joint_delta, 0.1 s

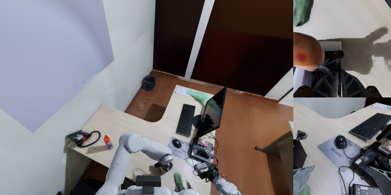R joints 6 50 -32 -120 51 6 34, 254 -400 218, 77 30 -56, 37 -93 1, 82. L joints -18 -105 42 -92 -41 18 -42, 274 -110 112, 0 0 -100, -41 91 0, 3. Camera -58 8 1298, 68 2 -73, 3 -100 0

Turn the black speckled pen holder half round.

L490501510497563423495497
